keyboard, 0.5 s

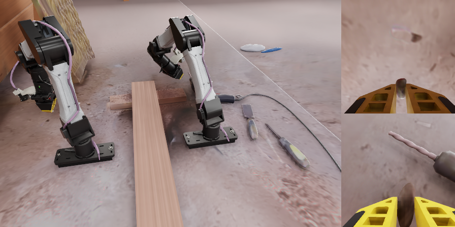R 38 577 1153, 52 74 43, 67 -4 -74, 17. L -491 557 815, -5 100 0, -5 0 100, 9. Camera 632, 0 58 82, 100 0 0

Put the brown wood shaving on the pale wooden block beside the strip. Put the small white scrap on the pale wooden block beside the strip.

R> a3 s32 k1 q13 x4 L> d47 r2 w27 e11 x4
